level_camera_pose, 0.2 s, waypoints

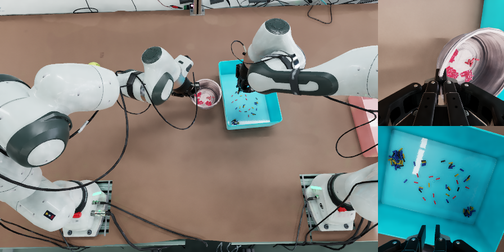R 201 907 451, -10 99 -4, 33 0 -94, 18. L -5 956 438, 35 94 3, 93 -35 9, 6. Camera 1069, -2 96 30, 100 2 0
R550727363490599496533500406018 L499739360535594503593465509006

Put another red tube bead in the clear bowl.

R554748365500600499541499409018 L499739360535594503593465509000
